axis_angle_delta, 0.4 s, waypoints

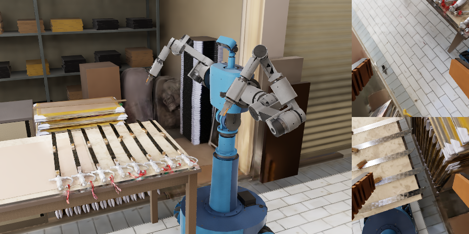R 393 -360 278, 51 -13 -85, -29 -96 -2, 68. L 301 488 337, 53 0 -85, -54 -77 -34, 68. Camera 950 1673 806, -32 -88 -34, -94 35 0

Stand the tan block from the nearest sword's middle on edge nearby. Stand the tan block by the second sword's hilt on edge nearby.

right position: -0.3 15.0 -10.2; rotation: -0.25 0.20 0.95 21.8
left position: 0.0 0.0 0.0
